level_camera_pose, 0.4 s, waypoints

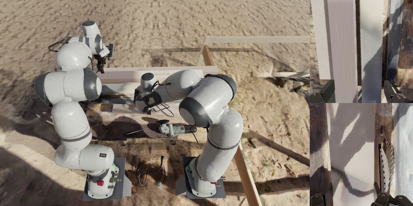R -26 1033 589, 0 100 -1, 4 1 100, 70. L -354 878 836, 0 100 0, 3 0 -100, 88. Camera 1109, 1 85 53, 100 -1 0
R493758397500600499504501600070 L411719459500600500503500400088

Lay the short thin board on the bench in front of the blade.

R493772397500600500504500600030
